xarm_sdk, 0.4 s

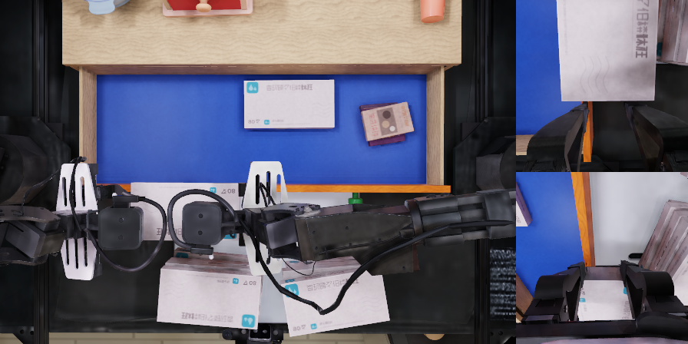R -59 22 152, 1 34 -94, -100 1 -1, 35. L -63 211 161, 1 -34 -94, -100 -3 0, 35. Camera 1 -3 755, -1 1 -100, 0 -100 -1
right.set_servo_cartesian([-58.9, 22.4, 152.3, -179.4, 19.6, -90.5])
right.set_gripper_position(495)
left.set_servo_cartesian([-63.2, 211.3, 161.1, -179.9, -19.8, -88.4])
left.set_gripper_position(496)

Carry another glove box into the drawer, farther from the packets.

right.set_servo_cartesian([3.5, 41.5, 150.8, -180.6, 22.5, -91.9])
right.set_gripper_position(488)
left.set_servo_cartesian([-2.7, 217.0, 149.1, -181.4, -21.7, -85.5])
left.set_gripper_position(485)
